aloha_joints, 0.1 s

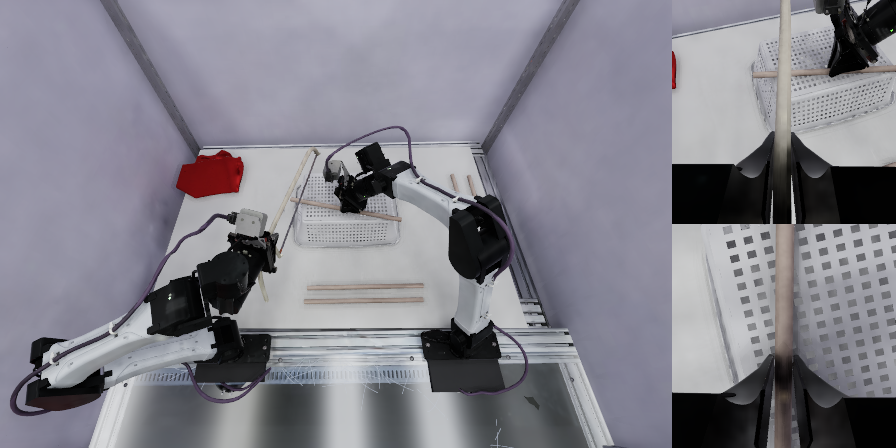R joints 30 113 90 -33 -30 -37, 383 -2 124, 17 69 -71, 97 -24 0, 14. L joints -66 36 45 -28 -49 -13, 195 161 294, 94 -28 -21, -29 -96 0, 10. Camera -114 14 860, 51 1 -86, -1 -100 -2
[-1.160, 0.626, 0.794, -0.484, -0.850, -0.220, 0.12, 0.528, 1.979, 1.571, -0.570, -0.522, -0.642, 0.17]

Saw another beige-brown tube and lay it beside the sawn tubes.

[-1.118, 0.576, 0.685, -0.562, -0.741, -0.288, 0.00, 0.527, 1.985, 1.567, -0.561, -0.523, -0.643, 0.00]
